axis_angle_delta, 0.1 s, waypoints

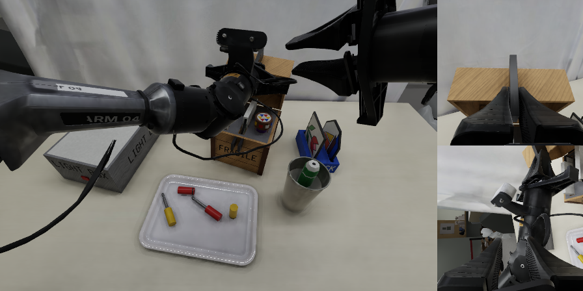R 271 -120 383, 68 63 -38, -15 -39 -91, 25. L 459 -97 272, 92 -36 -16, -36 -93 0, 8. Camera 20 -22 492, 68 0 -73, 2 -100 1

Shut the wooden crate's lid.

right position: 0.0 0.1 0.0; rotation: -0.23 0.91 0.34 0.8; gripper: 2.6
left position: -4.2 1.5 -3.7; rotation: 0.37 0.93 0.05 6.7; gripper: 0.3
